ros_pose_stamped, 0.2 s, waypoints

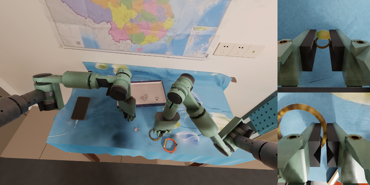R 364 -117 15, 0 0 -100, 8 -100 0, 5. L 448 60 15, 0 0 -100, -61 -79 0, 15. Base. Head 0 52. Camera 106 0 690, 61 1 -79, 4 -100 2
right_pose: {position: {x: 0.3637, y: -0.1174, z: 0.0151}, orientation: {x: -0.999, y: -0.042, z: -0.001, w: 0.001}}
right_gripper: {position: 0.0053}
left_pose: {position: {x: 0.4480, y: 0.0602, z: 0.0151}, orientation: {x: 0.946, y: -0.323, z: 0.000, w: 0.001}}
left_gripper: {position: 0.0152}
base: {forward: 0.0000, left: 0.0000, turn_left: 0.000}
head: {pan: 0.000, tilt: 0.907}

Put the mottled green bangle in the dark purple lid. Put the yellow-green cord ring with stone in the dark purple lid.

right_pose: {position: {x: 0.3805, y: -0.1193, z: 0.0541}, orientation: {x: -0.999, y: -0.041, z: 0.000, w: 0.003}}
right_gripper: {position: 0.0000}
left_pose: {position: {x: 0.4477, y: 0.0610, z: 0.0307}, orientation: {x: 0.949, y: -0.316, z: 0.003, w: 0.000}}
left_gripper: {position: 0.0037}
base: {forward: -0.0002, left: 0.0000, turn_left: -0.001}
head: {pan: 0.000, tilt: 0.906}
